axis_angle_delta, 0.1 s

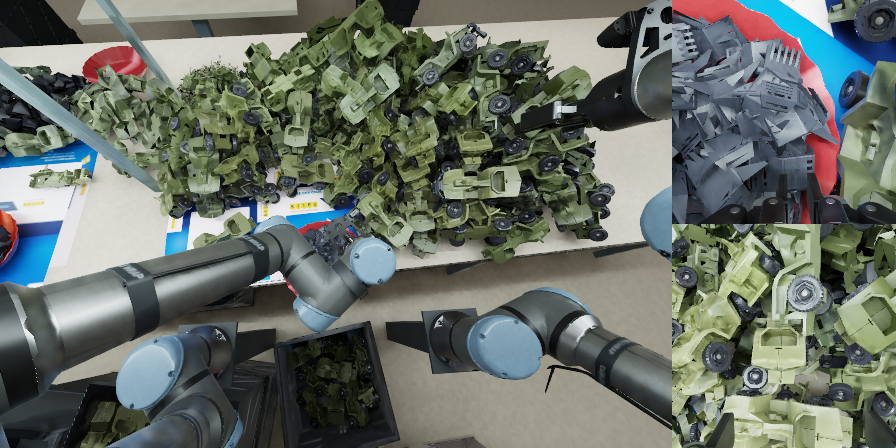R 381 -404 415, 46 -2 -89, 1 -100 2, 88. L 258 -70 80, 33 1 -94, 58 -79 20, 17. Camera 70 2 759, 37 -4 -93, -6 -100 2

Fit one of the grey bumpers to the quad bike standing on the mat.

left position: 0.6 -0.1 -1.2; rotation: 0.73 -0.67 0.14 0.5; gripper: 1.7
